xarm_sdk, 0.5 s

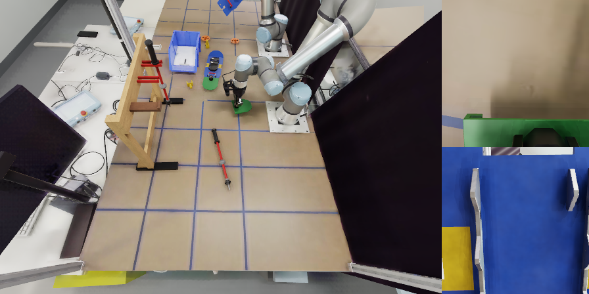R 348 -337 399, -20 92 32, 69 -10 71, 69. L 334 330 67, 1 -1 -100, 20 -98 1, 30. Camera 453 1085 914, -2 -47 -88, -100 -1 3
right.set_servo_cartesian([348.3, -336.9, 399.1, 65.6, -38.3, -151.8])
right.set_gripper_position(674)
left.set_servo_cartesian([334.1, 330.1, 67.5, 179.5, -0.2, 11.5])
left.set_gripper_position(289)

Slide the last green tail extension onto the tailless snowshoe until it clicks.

right.set_servo_cartesian([348.3, -336.9, 399.1, 65.4, -38.3, -151.7])
right.set_gripper_position(290)
left.set_servo_cartesian([460.0, 218.8, 121.2, 176.3, -18.7, -18.8])
left.set_gripper_position(0)
